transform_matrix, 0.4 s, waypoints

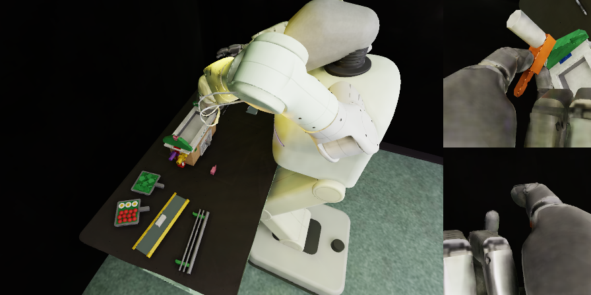R 549 -372 268, 85 53 -6, -27 53 81, 27, tips -32 -78 199, -28 -110 198, -15 -76 100, 4 -80 92, 22 -87 79. L 443 -18 299, 3 -92 -39, 36 37 -86, 12, tips -29 94 190, -30 112 190, -12 79 98, 5 80 91, 24 86 80. Camera 148 690 863, 22 -61 -76, -94 -34 0
right matrix: -0.459 -0.270 0.846 0.549 0.665 0.527 0.529 -0.372 -0.589 0.806 -0.062 0.268; gripper: 0.027; thumb: -0.032 -0.078 0.199; index: -0.028 -0.110 0.198; middle: -0.015 -0.076 0.100; ring: 0.004 -0.080 0.092; little: 0.022 -0.087 0.079
left matrix: -0.934 0.356 0.025 0.443 0.117 0.373 -0.920 -0.018 -0.337 -0.857 -0.390 0.299; gripper: 0.012; thumb: -0.029 0.094 0.190; index: -0.030 0.112 0.190; middle: -0.012 0.079 0.098; ring: 0.005 0.080 0.091; little: 0.024 0.086 0.080

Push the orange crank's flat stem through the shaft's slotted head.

right matrix: -0.516 -0.046 0.855 0.529 0.840 0.169 0.516 -0.315 -0.168 0.985 -0.049 0.239; gripper: 0.030; thumb: -0.032 -0.079 0.199
left matrix: -0.935 0.355 0.025 0.443 0.118 0.373 -0.920 -0.018 -0.336 -0.857 -0.391 0.300; gripper: 0.000; thumb: -0.030 0.093 0.190; index: -0.030 0.113 0.190
